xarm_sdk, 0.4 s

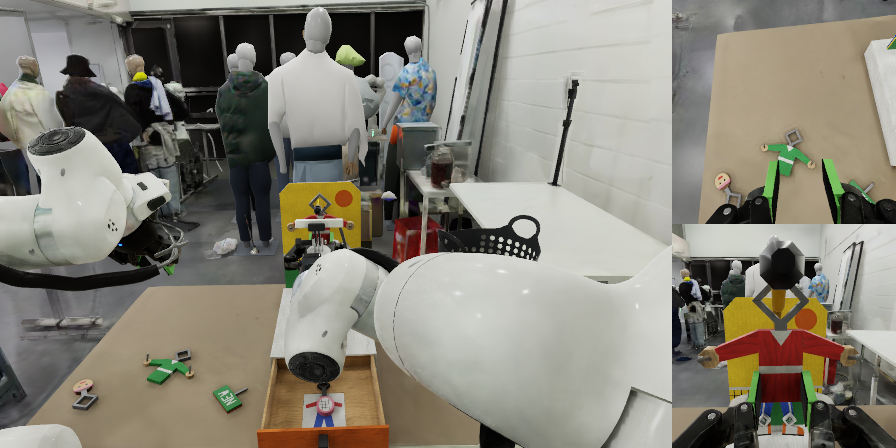R 473 29 295, 99 3 14, 3 -100 0, 38. L 414 346 268, 59 3 -81, 2 -100 -2, 37. Camera -309 -14 611, 94 1 -34, 1 -100 -2
right.set_servo_cartesian([473.4, 29.5, 294.7, -1.4, -82.0, -176.9])
right.set_gripper_position(390)
left.set_servo_cartesian([414.1, 345.9, 268.4, -178.8, -36.0, 0.4])
left.set_gripper_position(386)

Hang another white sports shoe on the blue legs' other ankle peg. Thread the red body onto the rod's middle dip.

right.set_servo_cartesian([520.7, 33.5, 262.4, -2.3, -81.7, -175.8])
right.set_gripper_position(0)
left.set_servo_cartesian([414.1, 345.9, 268.5, -178.8, -36.0, 0.4])
left.set_gripper_position(380)
